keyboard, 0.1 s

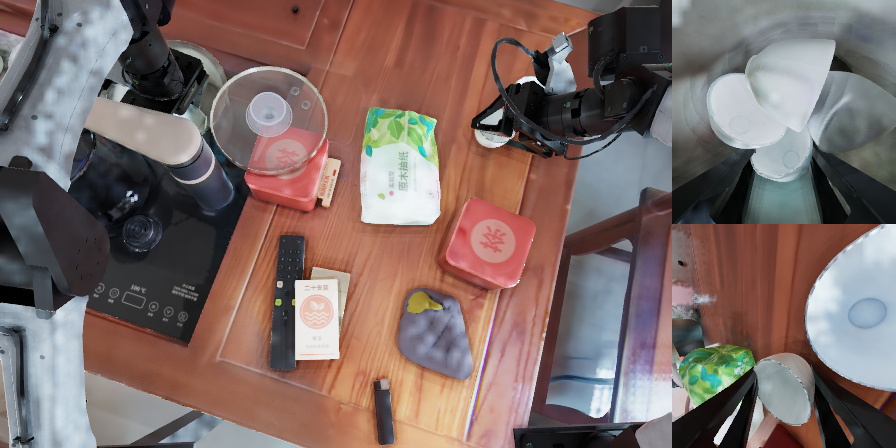R 238 594 295, -52 82 25, 82 56 -12, 56. L -212 593 305, 0 100 -6, 39 5 92, 54. Camera 626, 2 97 25, 100 -2 0

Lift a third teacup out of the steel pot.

R> x4 L> a1 r3 x4
